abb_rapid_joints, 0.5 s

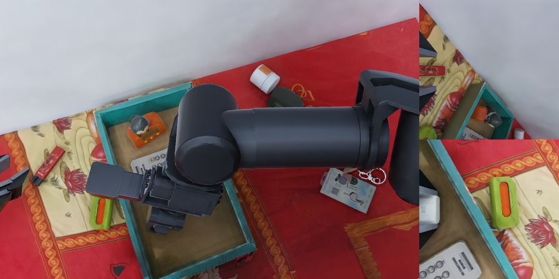R joints -54 -12 79 -88 -82 71 -32, 334 77 24, 11 23 -97, 89 -45 0, 34. L joints -17 71 -45 -96 49 5 -23, 455 284 101, 53 -62 -58, -76 -66 0, 36. Camera 145 44 840, 34 -11 -94, -30 -95 0
T_ROB_R: MoveAbsJ [-54.3,-12.0,79.0,-88.4,-81.8,71.3,-32.1], vmax, fine, tool0;
T_ROB_R: g_MoveTo 34.0;
T_ROB_L: MoveAbsJ [-17.1,70.9,-45.0,-96.4,49.5,4.8,-23.3], vmax, fine, tool0;
T_ROB_L: g_MoveTo 35.6;

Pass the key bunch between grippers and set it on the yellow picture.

T_ROB_R: MoveAbsJ [-55.7,-12.1,81.1,-87.9,-83.1,69.7,-31.9], vmax, fine, tool0;
T_ROB_R: g_MoveTo 47.4;
T_ROB_L: g_MoveTo 36.7;
